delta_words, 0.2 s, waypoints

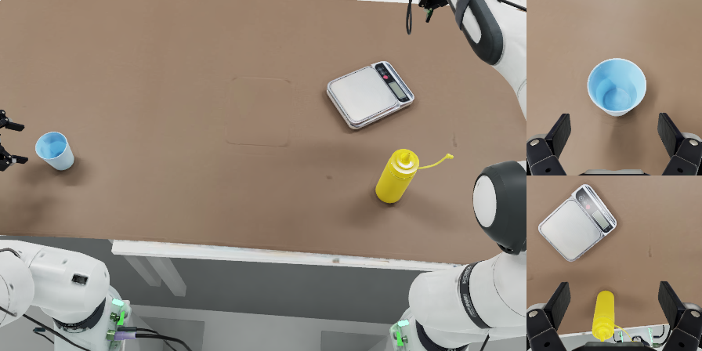R 390 822 737, 2 100 3, 98 -2 -19, 88. L -561 1054 572, 62 76 18, 27 1 -96, 88. Camera 1162, 0 91 42, 100 0 0

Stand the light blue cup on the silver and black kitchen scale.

L right 16 down 25 away 2 tipaway 0
